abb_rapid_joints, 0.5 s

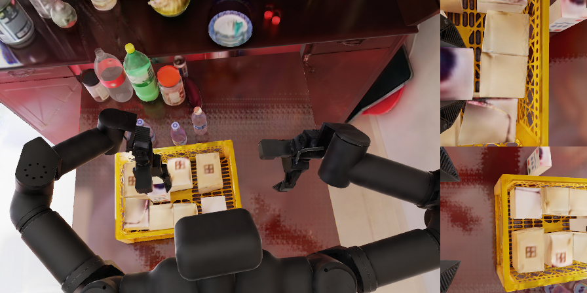R joints 73 -101 -83 -144 -45 58 55, 312 -189 305, 0 34 -94, 100 0 0, 96. L joints 79 139 54 -89 2 -47 -65, 329 190 161, -34 -1 -94, -2 100 0, 62. Camera 17 -20 1313, 37 -2 -93, -9 -100 -2
T_ROB_R: MoveAbsJ [72.6,-100.7,-82.9,-144.2,-45.3,57.9,55.0], vmax, fine, tool0;
T_ROB_R: g_MoveTo 95.7;
T_ROB_L: MoveAbsJ [79.3,138.8,54.4,-88.8,1.7,-47.1,-65.1], vmax, fine, tool0;
T_ROB_L: g_MoveTo 62.2;

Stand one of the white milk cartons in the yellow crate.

T_ROB_R: g_MoveTo 95.3;
T_ROB_L: MoveAbsJ [82.5,140.5,54.5,-85.8,-1.3,-47.3,-62.4], vmax, fine, tool0;
T_ROB_L: g_MoveTo 55.3;
